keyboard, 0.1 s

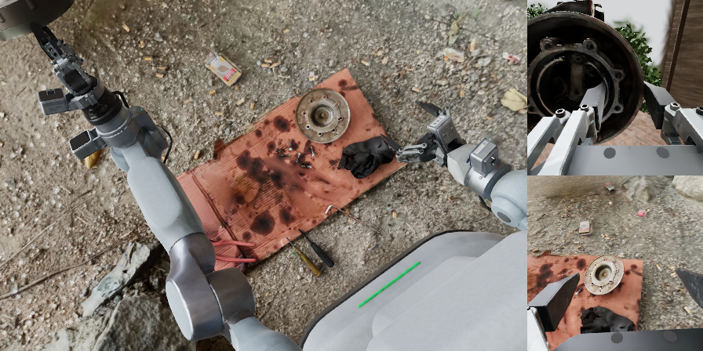R 284 1028 237, -56 56 61, 73 -1 68, 101. L -348 727 313, -35 -77 53, 43 -64 -64, 40. Camera 1283, 0 99 11, 100 0 0

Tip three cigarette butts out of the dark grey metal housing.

L> a1 f9 w1 k1 l1 x40
